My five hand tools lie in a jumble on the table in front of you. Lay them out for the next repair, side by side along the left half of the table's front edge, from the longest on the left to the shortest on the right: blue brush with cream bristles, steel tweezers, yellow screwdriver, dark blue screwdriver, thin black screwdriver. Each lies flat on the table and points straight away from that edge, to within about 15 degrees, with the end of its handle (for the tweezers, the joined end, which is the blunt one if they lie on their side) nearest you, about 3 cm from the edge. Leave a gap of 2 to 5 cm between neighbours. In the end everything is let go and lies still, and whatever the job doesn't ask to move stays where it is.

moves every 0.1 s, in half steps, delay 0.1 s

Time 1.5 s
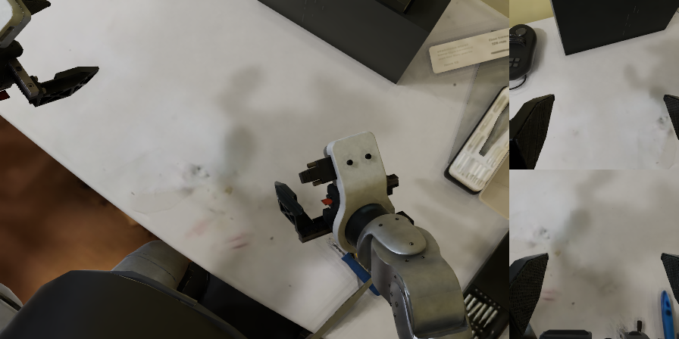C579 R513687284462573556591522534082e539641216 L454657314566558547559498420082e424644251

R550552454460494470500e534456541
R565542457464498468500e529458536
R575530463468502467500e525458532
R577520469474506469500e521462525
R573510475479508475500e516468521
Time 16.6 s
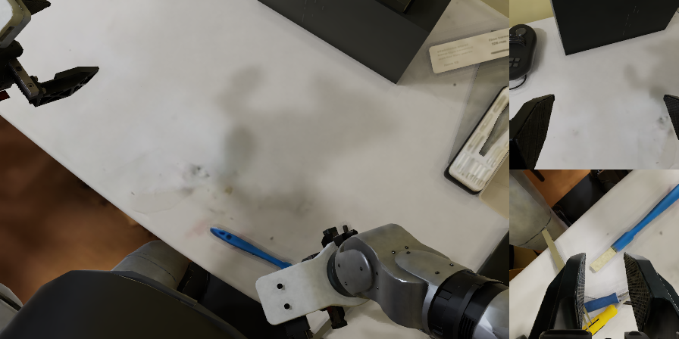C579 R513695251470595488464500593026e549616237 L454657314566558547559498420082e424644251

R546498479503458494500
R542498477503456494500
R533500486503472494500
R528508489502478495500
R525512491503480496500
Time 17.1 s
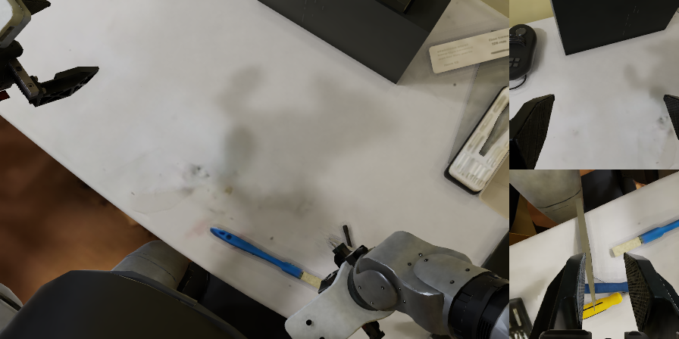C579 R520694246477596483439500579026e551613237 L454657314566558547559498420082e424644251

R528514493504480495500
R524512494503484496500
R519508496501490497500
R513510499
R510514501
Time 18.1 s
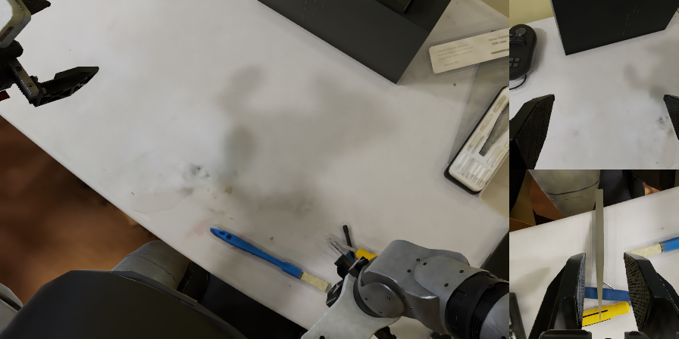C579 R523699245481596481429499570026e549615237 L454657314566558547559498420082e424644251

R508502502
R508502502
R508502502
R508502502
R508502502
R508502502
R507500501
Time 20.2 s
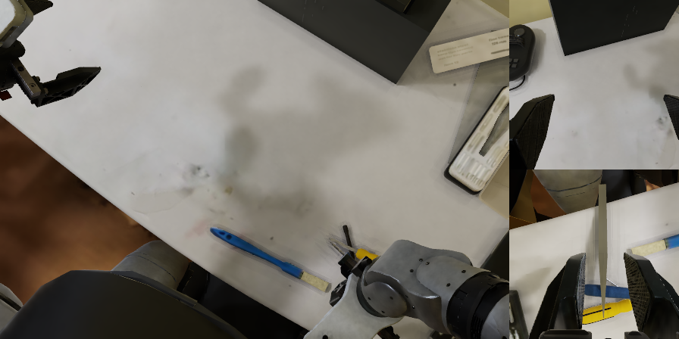C579 R524700245481596481429500571026e549615237 L455658314567558547559498419082e425644251

L558500502503518496500e508500518
L572500499503522496500e508500523
L583502493502526495500e510500526
L593502487502530495500e513500527
L601502480502532495500e515500531
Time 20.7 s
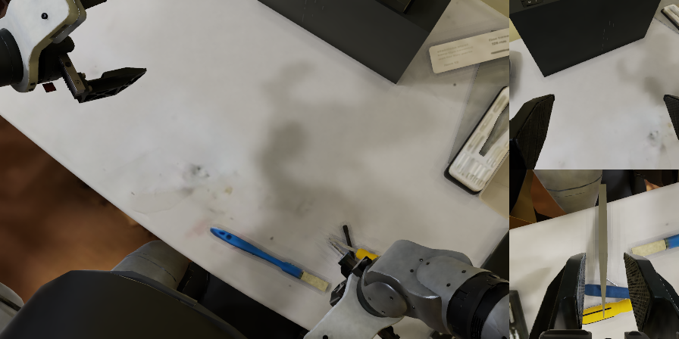C579 R524700245481596481429500571026e549615237 L469658314574555538546498411082e426645256

L606502473503534496500e516498532
L609504462503536496500e516496532
L609506453503540496500e518494536
L608510442501540497500e518494536
L604512435500540500500e520492537
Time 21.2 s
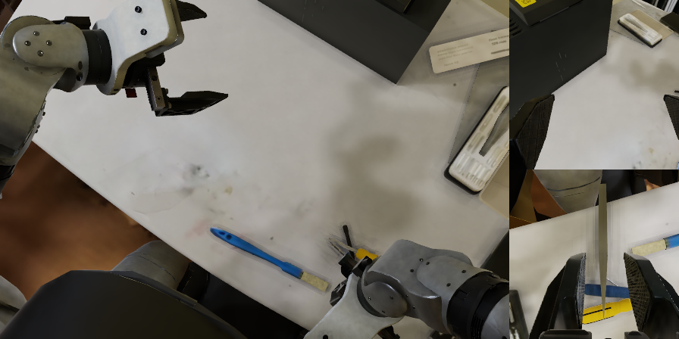C579 R524700245481596481429500571026e549615237 L491658307583553518521500402082e430644263

L596516426499540503500e521490538
L586522420500538504500e520488537
L574528415499538507500e519486535
L561534413500536509500e522484536
L548540414500534512500e521484534
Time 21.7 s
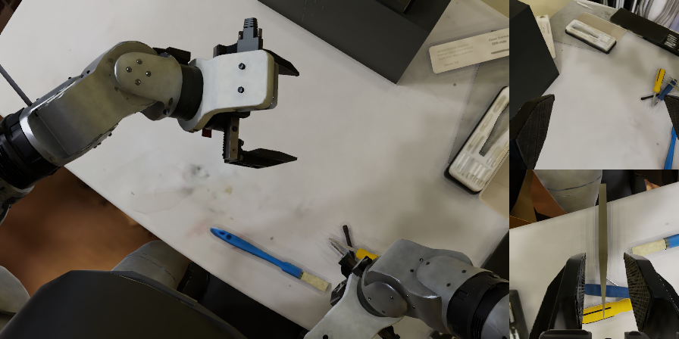C579 R524700245481596481429500571026e549615237 L510663292583556495493502400082e434641271

L536546416502532515500e520482532
L521550419501530518500e520480532
L505554426502526520500e518480529
L492558436503522521500e516480528
L482558443504520523500e516478525
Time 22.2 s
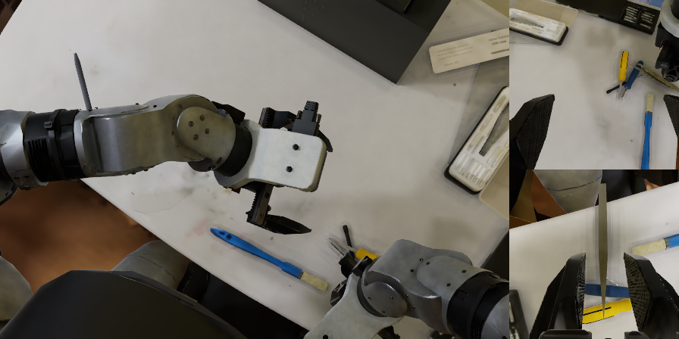C579 R524700245481596481429500571026e549615237 L515673275571567479470501405082e438637278

L474558453506518524500e516478525
L464558465506514524500e513478523
L458556473506512524500e512478521
L454554482506510524500e510478517
L451548491508508523500e509480516
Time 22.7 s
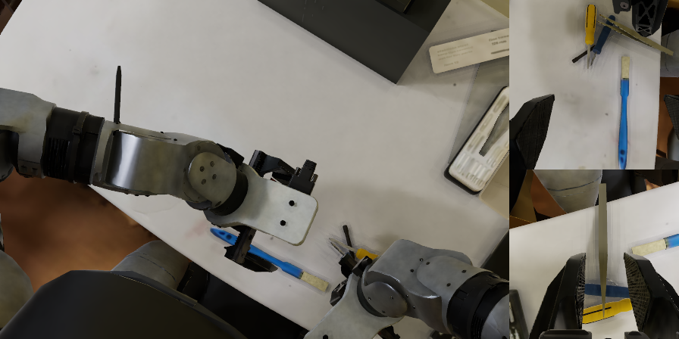C579 R524700245481596481429500571026e549615237 L507686266554580474458499409082e441632283

L451542498509506520500e508480514
L453538501511504519500e507482512
L457532505510502517500e507484512
L464526509508500514500e506486510
L470520512507500512500e505488509
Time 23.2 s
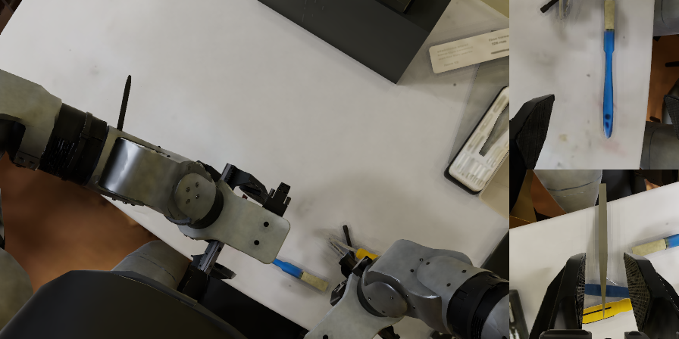C579 R524700245481596481429500571026e549615237 L496695265540589478454499411082e442629286

L478514510505500509500e503492505
L489508509505500504500e503494505
L498502508e502496503
L503498510
L506496510
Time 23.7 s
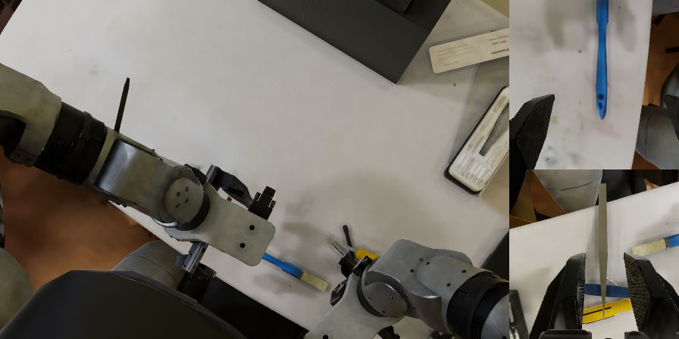C579 R524700245481596481429500571026e549615237 L491698265535592480454498411082e442627287

L507496508
L508496507
L507496508
L507496508
L508496507
L508496507
L508496507
L508496507
L508496507
L506498506
L505498504
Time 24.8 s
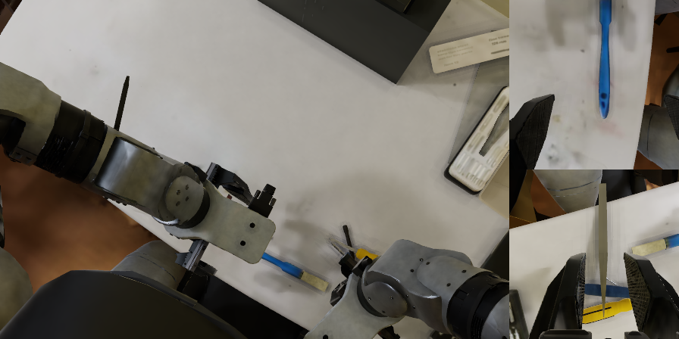C579 R524700245481596481429500571026e549615237 L491698266535592481454499411082e442627287

L504498503
L503498501
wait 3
L503498501
hold
hold
L504504500500500500460
L503512498500500500460
L503514498500500500463
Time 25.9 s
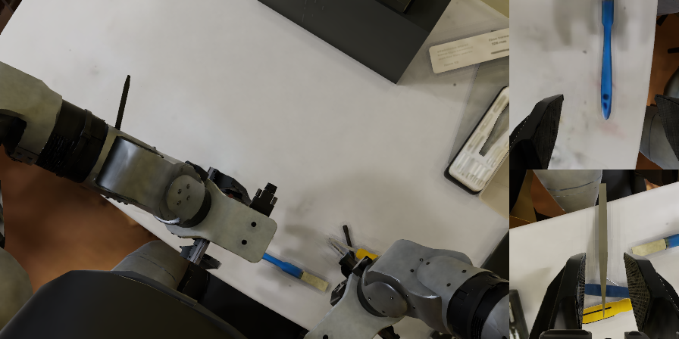C579 R524700245481596481429500571026e549615237 L492698266535592481454499411059e443627287

L501516497500500500482
L498518497501502502493
L498516497
L498518497
L498520497
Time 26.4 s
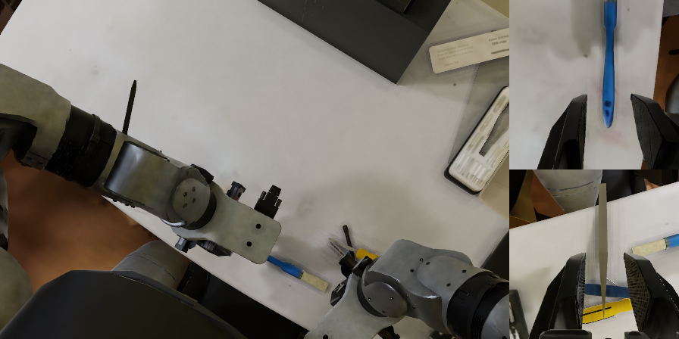C579 R524700245481596481429500571026e549615237 L493700266536591481454499411031e444629286

L496518497
L496518497
L496518497
L496518497
L495518498
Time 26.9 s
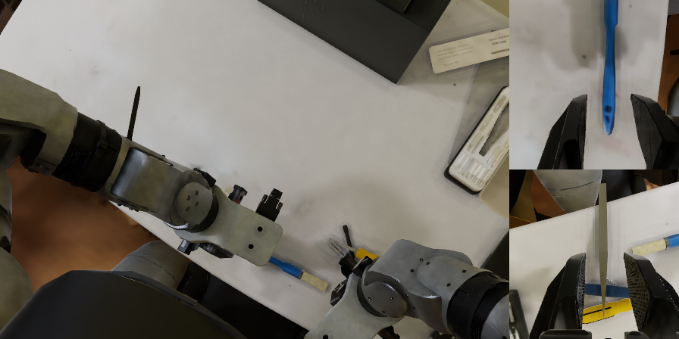C579 R524700245481596481429500571026e549615237 L493703266536591481454499411031e445631285

L496520497
L495518496
L495518498
L495520498
L495518498
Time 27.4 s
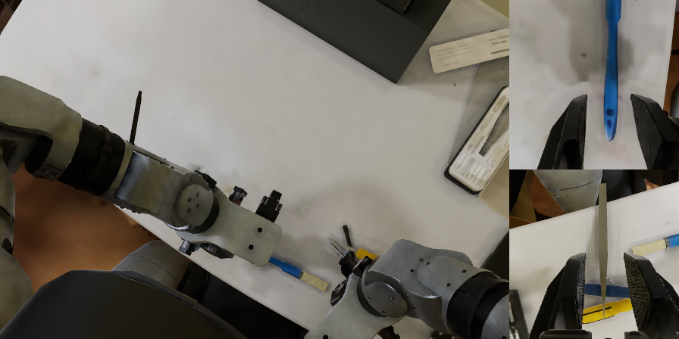C579 R524700245481596481429500571026e549615237 L493706266536591481455499411031e446633284

L495514498
L494510497
L495510496
L494512494
L495512496
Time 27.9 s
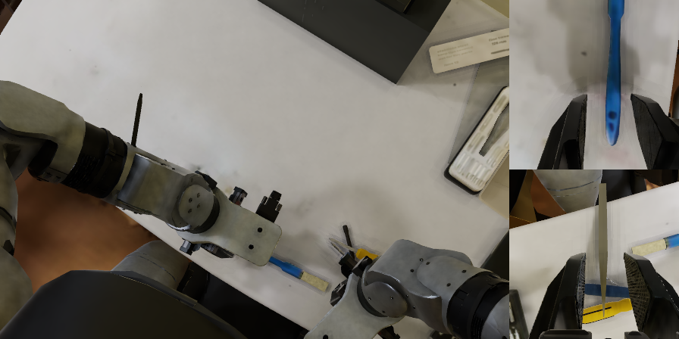C579 R524700245481596481429500571026e549615237 L494708266536591481455500411031e446634284

L494510497
L494510497
L494510494
L495512496
L494512497
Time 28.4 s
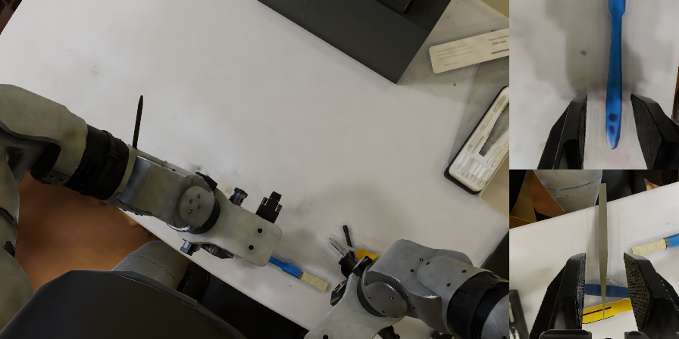C579 R524700245481596481429500571026e549615237 L494710266536591481455500411031e447634283

L494510497
L500500500500500500500
L500500500
hold
hold
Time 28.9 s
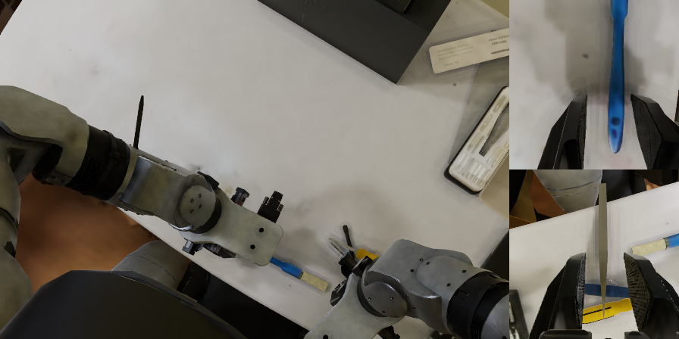C579 R524700245481596481429500571026e549616237 L494710266537591481455500411031e447635283

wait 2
R501518502
R502534503
R505542504499498498500
R506538503
R505530502
